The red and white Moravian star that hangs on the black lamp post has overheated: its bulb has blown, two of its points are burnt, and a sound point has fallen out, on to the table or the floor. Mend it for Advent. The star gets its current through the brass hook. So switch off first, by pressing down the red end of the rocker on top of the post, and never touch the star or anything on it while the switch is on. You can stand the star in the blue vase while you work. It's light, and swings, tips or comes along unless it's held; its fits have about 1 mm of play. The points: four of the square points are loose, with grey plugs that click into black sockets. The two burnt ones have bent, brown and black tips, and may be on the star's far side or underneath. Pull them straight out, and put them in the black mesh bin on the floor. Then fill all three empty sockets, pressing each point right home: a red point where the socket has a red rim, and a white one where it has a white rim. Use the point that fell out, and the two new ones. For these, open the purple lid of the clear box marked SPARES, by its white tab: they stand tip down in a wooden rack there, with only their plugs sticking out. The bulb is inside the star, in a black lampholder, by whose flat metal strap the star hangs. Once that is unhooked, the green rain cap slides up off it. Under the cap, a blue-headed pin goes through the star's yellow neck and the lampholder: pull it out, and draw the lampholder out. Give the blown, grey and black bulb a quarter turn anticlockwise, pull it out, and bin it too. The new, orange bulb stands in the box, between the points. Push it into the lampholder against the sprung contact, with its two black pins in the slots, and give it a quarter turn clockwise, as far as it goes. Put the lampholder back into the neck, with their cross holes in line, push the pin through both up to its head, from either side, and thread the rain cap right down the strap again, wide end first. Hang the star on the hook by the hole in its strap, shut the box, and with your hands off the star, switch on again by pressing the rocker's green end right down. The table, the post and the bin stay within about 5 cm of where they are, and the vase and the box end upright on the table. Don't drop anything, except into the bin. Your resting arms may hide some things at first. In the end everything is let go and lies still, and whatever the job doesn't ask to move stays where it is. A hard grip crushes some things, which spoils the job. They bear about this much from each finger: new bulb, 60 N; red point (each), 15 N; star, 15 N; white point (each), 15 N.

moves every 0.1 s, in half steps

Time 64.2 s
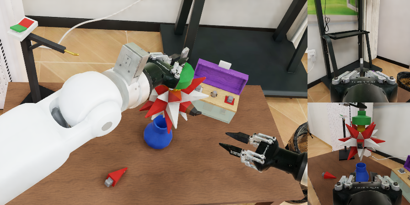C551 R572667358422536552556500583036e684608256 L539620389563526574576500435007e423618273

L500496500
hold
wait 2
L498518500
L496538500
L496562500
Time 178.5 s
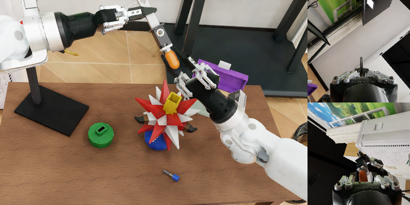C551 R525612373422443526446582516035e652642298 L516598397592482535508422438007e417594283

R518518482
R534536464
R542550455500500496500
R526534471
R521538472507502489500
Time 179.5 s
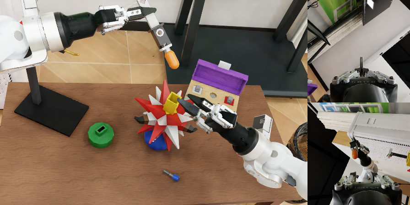C551 R537631359412457521464588532036e665634289 L516598397592482535508422438007e417594283

R524560465520504470500
R524558465520504470500
R524558465522506470500
R522558466522506470500
R522560466520504468500
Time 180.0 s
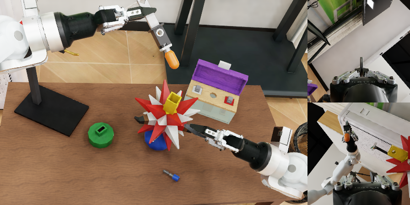C551 R543648350404480519493585552036e674624284 L516598397592482535508422438007e417594283

R522558468522504468500
R522556470522504470500e525468477
R521556472520504470500e521472476
R523556476522504470500
R523554478522504470500
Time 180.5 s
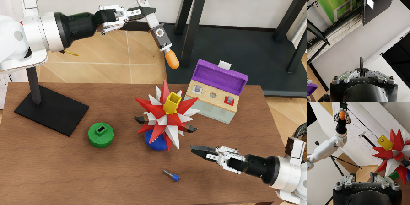C551 R548662345402501521515573567036e680616280 L516598397592482535508422438007e417594283

R520556480522506470500
R520556480522504470500
R518556480520504470500
R520556486522504470500
R518554484521504472500
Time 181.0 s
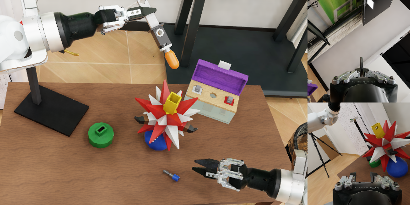C551 R554678343408525529538548579036e683609278 L516598397592482535508422438007e417594283

R520556488519504472500
R518556486520504470500
R517554490522504470500
R516552488521504472500
R515556490519504472500
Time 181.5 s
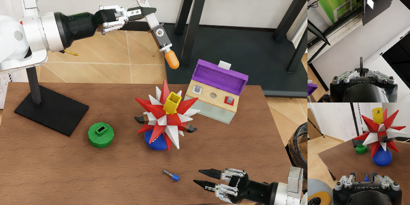C551 R560693342418542540551518584036e684608276 L516598397592482535508422438007e417594283

R512554487517504474500
R503534488510502483500
R491524495505502493500
R485522506505502495500e487534490
R485524506
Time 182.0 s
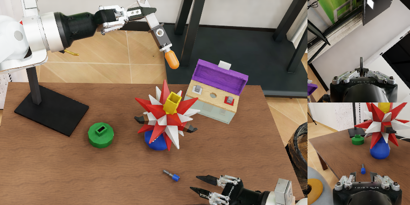C551 R560700342425547546554505584036e682612275 L516598397592482535508422438007e417594283

R489520509502500496500
R491518507
R491514507502500496500
R493514505
R494512503502502496500
